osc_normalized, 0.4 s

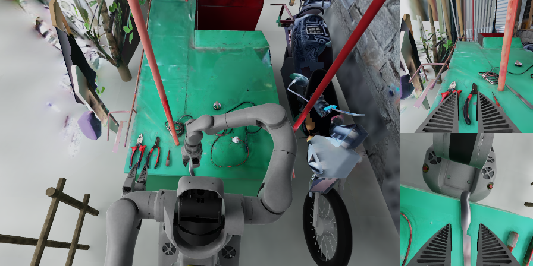R 323 63 61, -5 6 -100, -24 97 7, 53. L 263 310 142, 94 0 -35, 0 -100 0, 35. Camera -158 -4 1291, 48 2 -88, 5 -100 1

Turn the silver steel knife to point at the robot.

[-0.010, 0.008, -0.062, -0.011, 0.013, 0.000, 0.11, 0.000, 0.000, 0.000, 0.000, 0.000, 0.000, 0.40]
